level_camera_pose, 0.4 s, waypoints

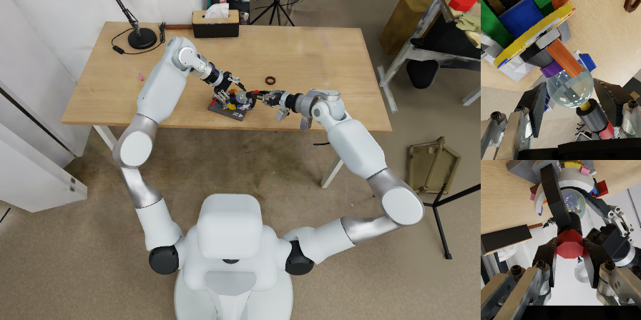R 66 743 695, -77 32 55, -63 -35 -69, 27. L 10 785 718, 67 74 5, 55 -54 64, 50. Camera 877, 1 88 48, 100 -1 0
R516686424423532555437465431027 L502696430567574505555446564050

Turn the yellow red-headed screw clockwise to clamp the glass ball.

R516686424430537561430447452013 L502696430567574505555446564037
